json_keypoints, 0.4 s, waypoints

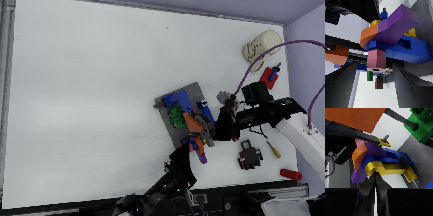R 270 -96 122, -24 90 -35, 62 -14 -77, 0. L 232 -17 121, 60 -79 -10, -40 -19 -90, 55. Camera 297 199 700, 12 -23 -97, -2 -97 23
{"right": {"points": [298.8, -204.1, 164.6, 263.8, -94.2, 130.0, 276.2, -96.9, 114.5]}, "left": {"points": [159.7, 78.4, 133.1, 216.9, -23.7, 87.0, 246.7, -9.7, 154.7]}}

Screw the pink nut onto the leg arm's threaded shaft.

{"right": {"points": [298.7, -203.9, 164.6, 263.6, -94.1, 130.0, 276.0, -96.8, 114.5]}, "left": {"points": [168.6, 80.5, 142.6, 206.0, -29.5, 94.2, 257.7, -8.4, 145.8]}}
